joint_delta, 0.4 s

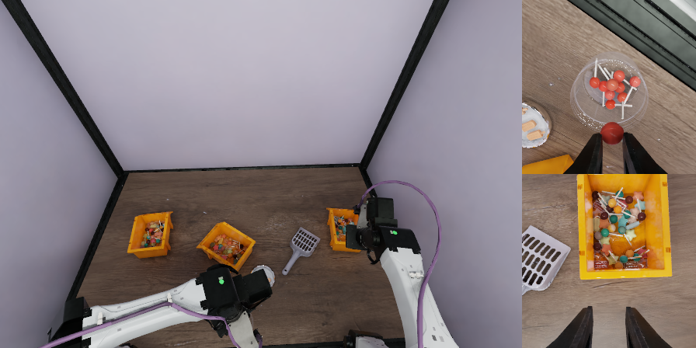R joints -10 68 61 -53 0 -1, 289 -351 177, 48 -8 -87, -16 -99 0, 22. L joints -71 94 78 -70 1 76, 97 18 125, -1 -6 -100, -56 83 -5, 13. Camera -55 -30 873, 66 -5 -75, -5 -100 1

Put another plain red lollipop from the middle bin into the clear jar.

R500500500500500500499 L489548400644487481497
